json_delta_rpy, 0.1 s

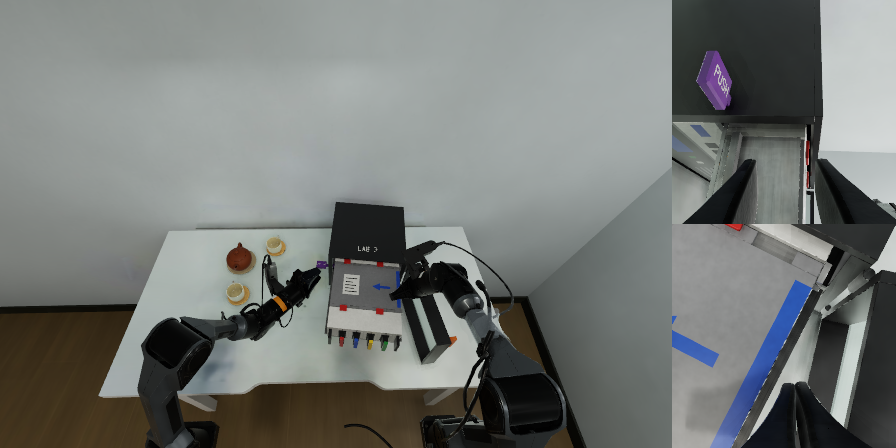R 341 -256 179, 34 15 -93, 38 -93 -1, 0. L 401 9 165, 71 -70 -12, 8 -8 99, 28. Camera -51 -34 945, 64 -2 -77, -3 -100 1

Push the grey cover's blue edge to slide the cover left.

{"right": {"grip": 0.01}, "left": {"position": {"x": 2.7, "y": -0.9, "z": -0.5}, "rotation": {"roll": -0.2, "pitch": 0.1, "yaw": 0.1}, "grip": 0.29}}
